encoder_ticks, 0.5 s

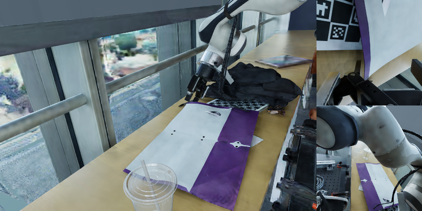R joints -26 65 6 -63 38 120 -46, 745 -156 34, 21 58 -78, -8 81 58, 77. Camera 326 580 405, 58 -71 -41, -80 -60 -8
1756,2790,2114,1329,2485,3415,1525,77

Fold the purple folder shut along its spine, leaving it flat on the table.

1757,2781,2113,1311,2486,3430,1526,37
